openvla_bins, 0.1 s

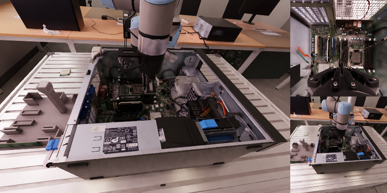R 5 -9 433, -7 68 73, -12 -74 67, 3. Camera 389, 7 -67 -73

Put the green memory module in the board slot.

128 129 129 127 129 127 0
